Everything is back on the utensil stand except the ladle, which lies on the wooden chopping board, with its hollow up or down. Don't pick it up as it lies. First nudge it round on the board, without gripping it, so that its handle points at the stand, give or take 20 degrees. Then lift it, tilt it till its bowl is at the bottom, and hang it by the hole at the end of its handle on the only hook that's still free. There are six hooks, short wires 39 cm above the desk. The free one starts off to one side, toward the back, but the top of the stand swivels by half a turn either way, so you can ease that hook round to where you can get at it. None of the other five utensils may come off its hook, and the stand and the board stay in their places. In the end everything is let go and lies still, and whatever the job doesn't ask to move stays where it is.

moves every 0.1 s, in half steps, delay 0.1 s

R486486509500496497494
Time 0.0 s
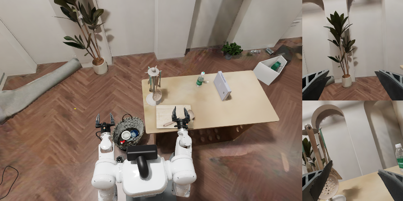C558 R552792418492482598594530513079e544799275 L402799407482496598598511518080e430797263

R473472514498492494494
R450446528498486488484
R434428536499484486487
R427416541500482484481
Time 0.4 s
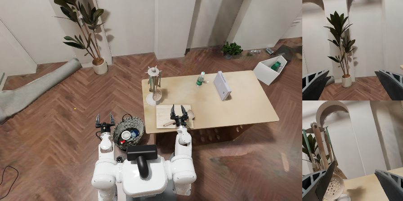C558 R543785423483486598595525520062e547799279 L402799407482496598598511518080e430797263

R426416539500480484487
R427418541500480484480
R427416541500480484487
R427416541499480483480
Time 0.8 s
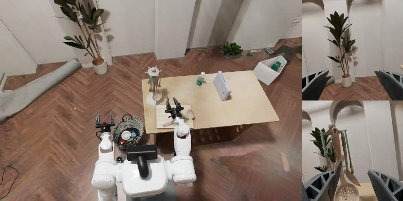C558 R528770431468491594593516533038e551799292 L402799407482496598598511518080e430797263

R429416540500482482487
R428416538502482483480
R426418539500480484487
R427418541500480484480
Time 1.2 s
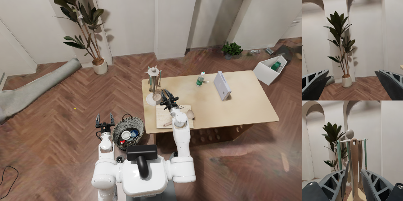C558 R514755439455497589589506545013e554795309 L402799407482496598598511518080e430797263

R429416540500480484487
R458448524500488490500
R488476510
hold
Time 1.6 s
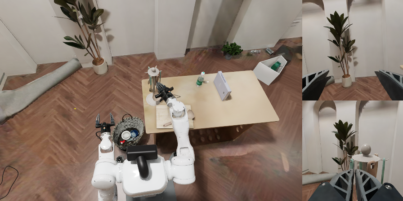C558 R505744444447500585585500553000e555790323 L402799407482496598598511518080e430797263

hold
hold
R496504511496500495500
R495506522492500493500
R490504542485500491500
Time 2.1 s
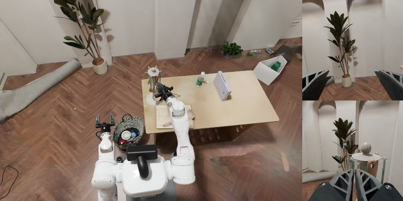C558 R504745446447504585585500553000e555787327 L402799407482496598598511518080e430797263

R486508555479498486500
R491502556481496487500
R502498550486496489500
R524498540492494493500
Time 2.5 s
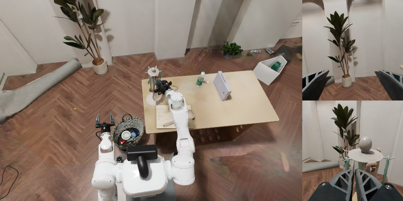C558 R502747456446520582584501555000e556779337 L402799407482496598598511518080e430797263

R538496528500490497500
R548500531502490499500e548460515
R545502536499490498500e542454520
R538502544499490498500
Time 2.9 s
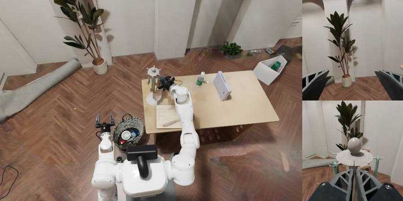C558 R509747462439521577578500562000e562771342 L402799407482496598598511518080e430797263

R528500547500490500500
R518502547499490498500
R510502541499492498500
R506500533500494500500
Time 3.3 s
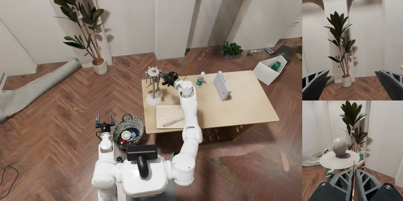C558 R513747470434521572574500568000e564762348 L402799407482496598598511518080e430797263

R500500518
R491498515500496500500
R489498514500494500500
R487498516
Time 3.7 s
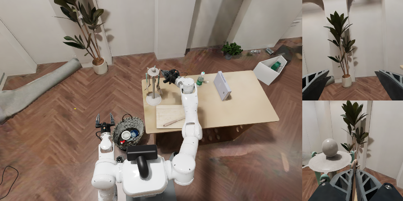C558 R514747474432521570572500570000e562756351 L402799407482496598598511518080e430797263

R489500514500496500500
R487500513500494500500
R487500513
R488500510
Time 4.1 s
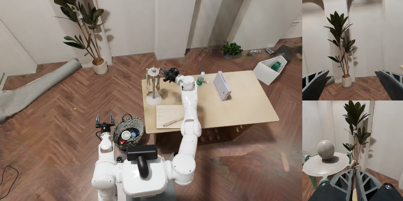C558 R513747477430521568570500571000e560752354 L402799407482496598598511518080e430797263

R488500504
R493500501
R492500499
R492500499
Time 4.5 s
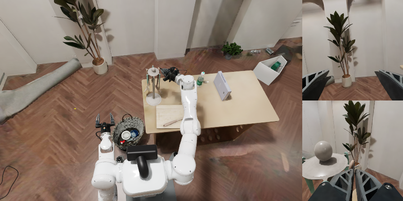C558 R513747477430521568570501572000e559750354 L402799407482496598598511518080e430797263

R492500499
R494500499
hold
hold
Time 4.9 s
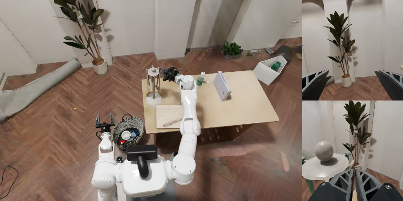C558 R512747477430521568570500572000e559750354 L402799407482496598598511518080e430797263

hold
hold
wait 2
R518498500
R537498501
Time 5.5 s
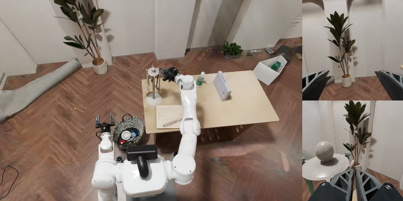C558 R512747477429521567569500572000e560750354 L402799407482496598598511518080e430797263

R558512489498498494500
R571526476496496488500
R558524479495498491500
R543532470494496489500
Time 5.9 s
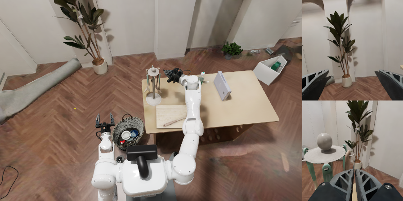C558 R521750474428525565567499574000e564750353 L402799407482496598598511518080e430797263

R534544457493492485500
R541552452492492484500
R529534469494496489500
R529534469494496489500
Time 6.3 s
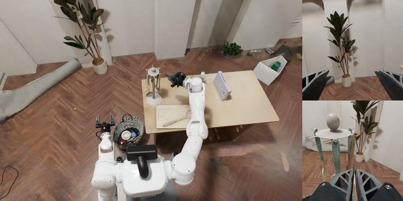C558 R526758466427535559562496578000e571752349 L402799407482496598598511518080e430797263

R530542458493494485500
R539554450491494482500
R528534467494496489500
R528534467496496488500
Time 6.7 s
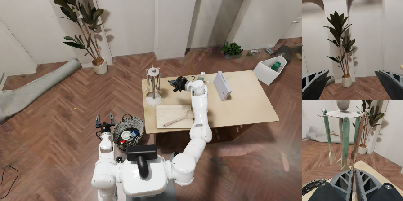C558 R530765458428544554558495581000e576754345 L402799407482496598598511518080e430797263

R529542456493492485500
R537554450491492482500
R526534471494496489500
R523536468494496489500
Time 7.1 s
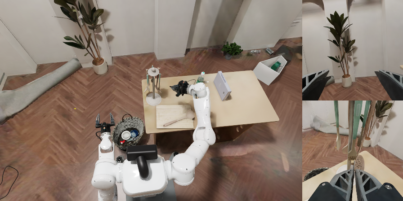C558 R534773450430552548553493585000e581755341 L402799407482496598598511518080e430797263

R526544456492492484500
R534556449489492480500
R523534471496496488500
R520536468496496488500
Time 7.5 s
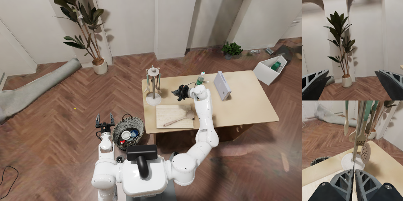C558 R537781442433561541547492588000e584756337 L402799407482496598598511518080e430797263

R524546457492492484500
R530556448489490480500
R520534468493496488500
R520534468493496488500
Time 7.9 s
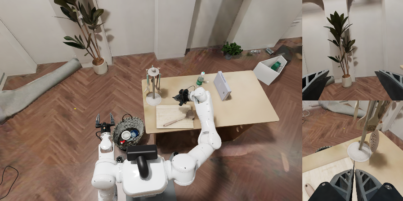C558 R540789434437570534541493591000e588756334 L402799407482496598598511518080e430797263

R523546458492492484500
R527556450492490481500
R519536466496494488500e522486482
R519536466493494488500e520484484
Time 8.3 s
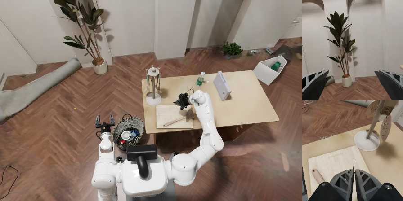C558 R542798426442577527535493594000e590755331 L402799407482496598598511518080e430797263

R526544459491492482500
R527552450492490481500
R519534466496496488500
R519536466493496488500
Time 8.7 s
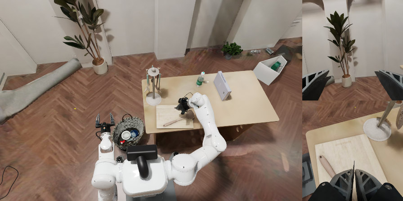C558 R545806419449584520529495596000e593754328 L402799407482496598598511518080e430797263

R523544458492492484500
R525552451491490482500
R519534466493494488500e514484489
R516528472495496491500e512482493
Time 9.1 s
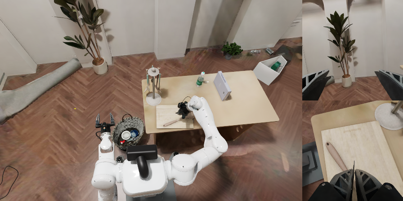C558 R548815411457589512522498597000e595753326 L402799407482496598598511518080e430797263

R520524476497496490500
R517524476495496491500
R515520480495498491500
R513516481497498493500
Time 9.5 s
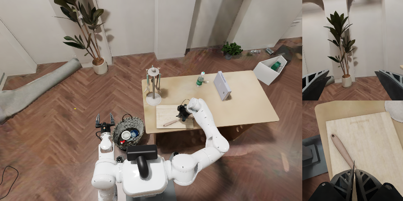C558 R550819407462592509519498598000e596752325 L402799407482496598598511518080e430797263

R513512484498498494500
R513512487
R511512488497500497500
R511512488496500495500e506486498
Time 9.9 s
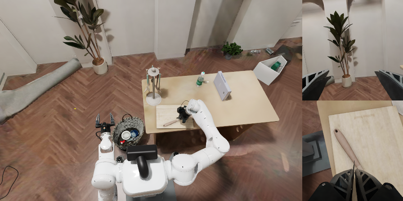C558 R550822405464593507518499598000e596752325 L402799407482496598598511518080e430797263

R511512488498498494500e507484499
R513504494
R509500498
R508498501
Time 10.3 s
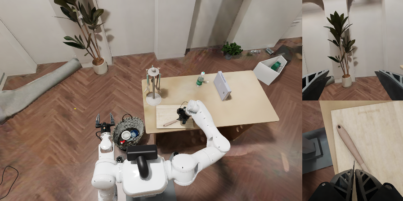C558 R551823403466594505516500599000e597750325 L402799407482496598598511518080e430797263

R508498501
R508498501
R508498501
R506498501
hold
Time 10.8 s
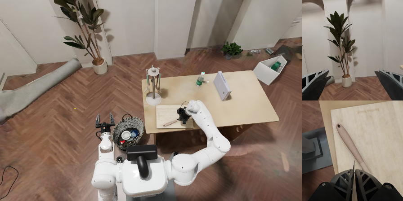C558 R552823403467594506516500599000e597750324 L402799407482496598598511518080e430797263

hold
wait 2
R495506497
R491510492500496500500
R482520481498490501500
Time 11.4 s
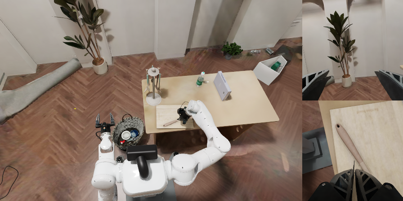C558 R551824403466594506516499599000e597750324 L402799407482496598598511518080e430797263

R478528476498488501500
R473532473499488498500
R470532473499488498500
R471536480498488501500
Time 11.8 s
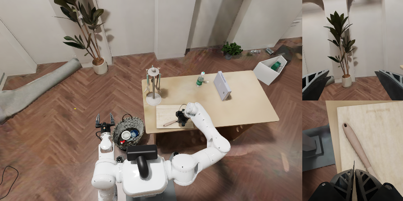C558 R548829398466594503509500600000e597752324 L402799407482496598598511518080e430797263

R476544483498490501500
R482552494
R486558501
R479538528498504501500
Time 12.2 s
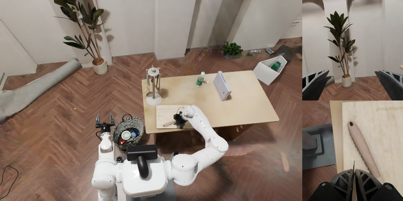C558 R545838398466594502505499600000e594755326 L402799407482496598598511518080e430797263

R469518548500508503500
R465502565502518506500
R469500569501526507500
R474498573502530509500
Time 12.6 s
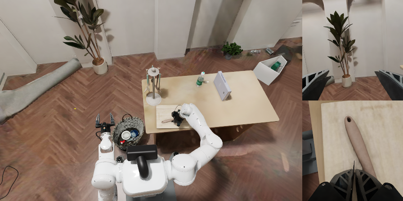C558 R541840409464593506517500598000e588759331 L402799407482496598598511518080e430797263

R477496573502530509500
R487498573502528509500
R491498574502528509500
R502498573503530507500
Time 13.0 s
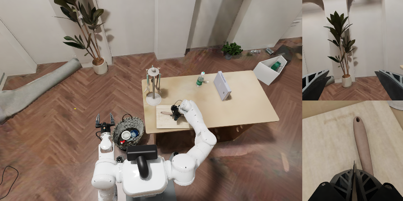C558 R540840424462591516538500592000e581761337 L402799407482496598598511518080e430797263

R504496569505530509500
R503498542502518506500
R500490528501512504500
R502478532501514504500
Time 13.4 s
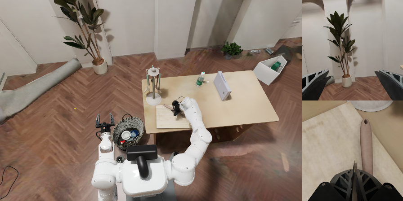C558 R542839433461589524552500586000e576761341 L402799407482496598598511518080e430797263

R497468531501510504516
R489464524501502502516
R487474519501498502540
R489488514501498502529
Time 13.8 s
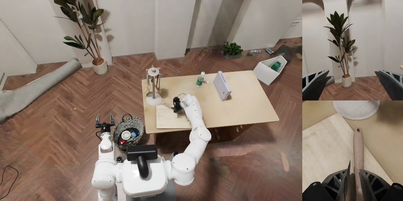C558 R543833439461588527556500583027e574759343 L402799407482496598598511518080e430797263

R492496512500500500516
R489496512
R487496513
R489498509
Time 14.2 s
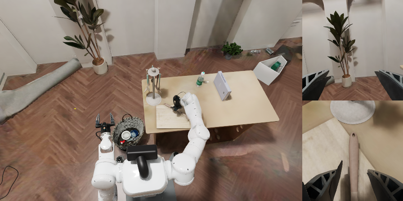C558 R543832441461588527556499583043e572758345 L402799407482496598598511518080e430797263

R490498503
R492500499
R490502498
R490502498
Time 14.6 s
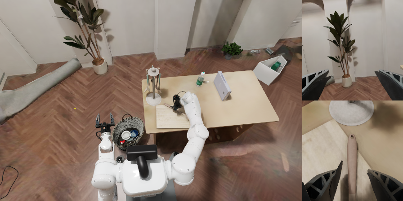C558 R542832442461588527556499583043e571757346 L402799407482496598598511518080e430797263

R490502498
R493502498
R496502498
hold
hold
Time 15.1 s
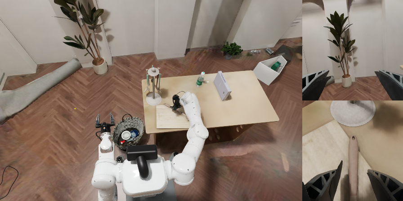C558 R542832442461588527556499583043e570758347 L402799407482496598598511518080e430797263

hold
R500506500
R502512499
R503520497
R503524497
R502522499
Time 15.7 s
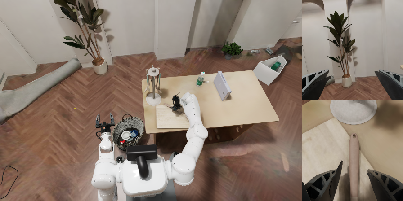C558 R542835441461588527556500583043e569758347 L402799407482496598598511518080e430797263

R502514499
R502512499
R501514502
R501516502
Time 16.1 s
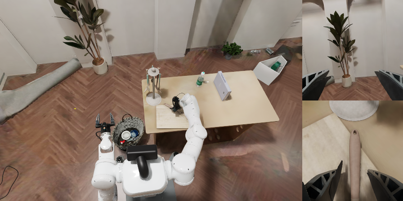C558 R542838441461588526556500583043e568759347 L402799407482496598598511518080e430797263

R501514502
R501508502
R501504502500500500460
R501500502500500500460
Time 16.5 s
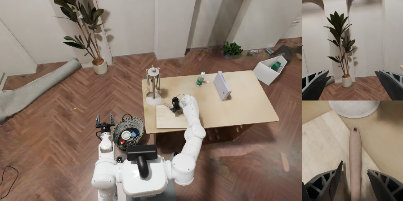C558 R542840441461588526556500583029e567760347 L402799407482496598598511518080e430797263

R501498502500500500471
R501498502500500500481
R501498502500500500481
R500498503500500500481
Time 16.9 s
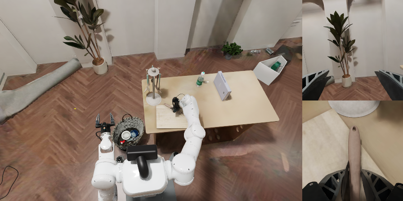C558 R542840441461588526556500583020e566759348 L402799407482496598598511518080e430797263

hold
hold
hold
hold
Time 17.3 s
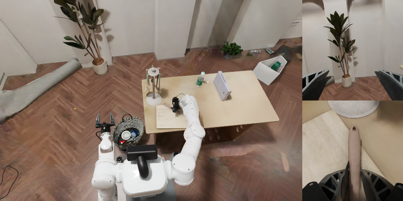C558 R542840441461588526556500583020e568759347 L402799407482496598598511518080e430797263

R505482496
R508462494
R508440491508502507490
R498430488514506511490
R486434483524508517490
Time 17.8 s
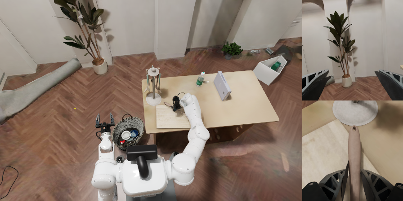C558 R541830440458585531557499582020e575760341 L402799407482496598598511518080e430797263

R472438481529508520490
R470446476528508521490
R468444477528508521490
R471444480530508522490
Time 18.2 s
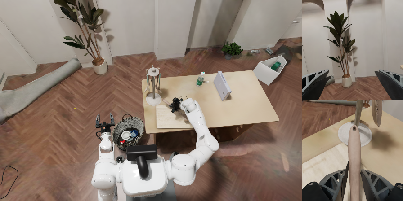C558 R533817437448569550562491578020e586765327 L402799407482496598598511518080e430797263

R471444480530510522490
R472448481526512520490
R469448484525512518490
R468448490525516518490
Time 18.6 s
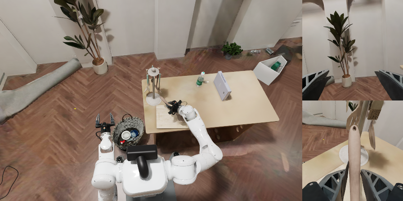C558 R526805435444549567570485570020e590771316 L402799407482496598598511518080e430797263

R468450492525518518490e486540454
R462452495524518520490e474546462
R463452499524520520490
R464452503522522518490
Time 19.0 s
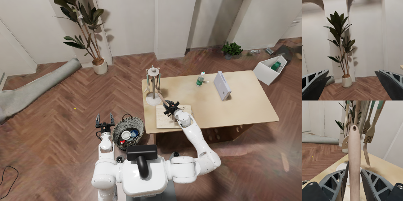C558 R519794435450528582581483556020e586779309 L402799407482496598598511518080e430797263

R464452506521524516490
R465452511521526516490
R463456512518528516490
R463458512518528516490
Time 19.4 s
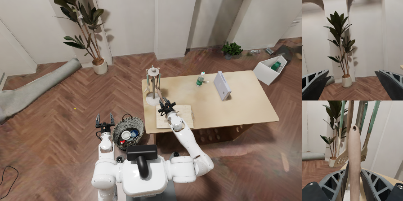C558 R514785437465511593592484536020e576787307 L402799407482496598598511518080e430797263

R462456513518528516490
R463456515518528516490
R461456516518528516490
R463458517518530516490
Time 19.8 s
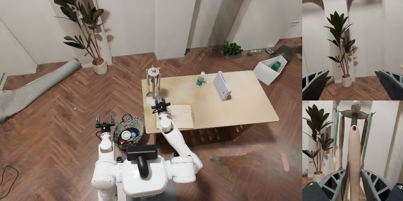C558 R508776440486494599599491514020e560793310 L402799407482496598598511518080e430797263

R463458517518528516490
R474476509509516511490
R488492504
hold
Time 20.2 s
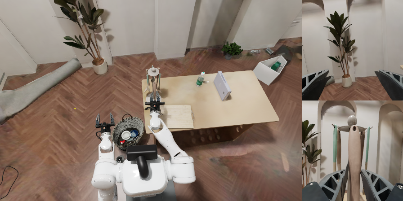C558 R502770442499486599600497501020e548796313 L402799407482496598598511518080e430797263

hold
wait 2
R503492500
R503482503500498500490
R504466505
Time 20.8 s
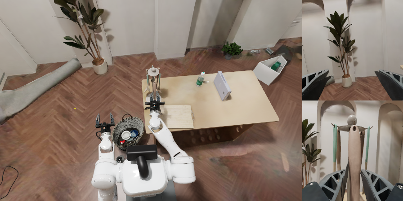C558 R502769443499487599600497501020e548795314 L402799407482496598598511518080e430797263

R505460506502496499490
R506470511
R507484515
R503498516
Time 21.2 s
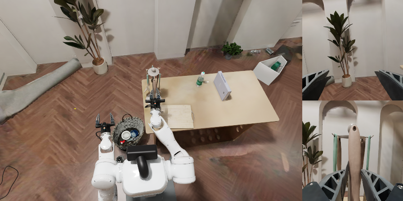C558 R503763444497486599600497503020e549794316 L402799407482496598598511518080e430797263

R503502516
R500506516
R499506514
R499506514501500502490
